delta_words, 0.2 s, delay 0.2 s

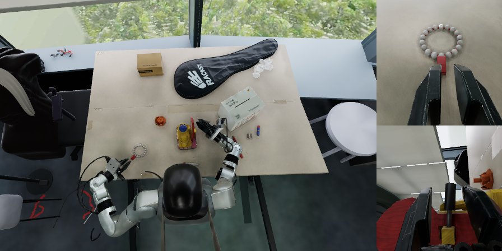R 49 936 348, -77 -15 62, -20 98 -1, 33. L -295 996 169, 57 48 67, 76 0 -65, 13. Camera 1039, 0 94 33, 100 0 0

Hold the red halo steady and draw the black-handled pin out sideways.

R right 0 tipaway 0 L right 57 up 30 away 9 tipaway 6 cw 3 tipright 5 close 13
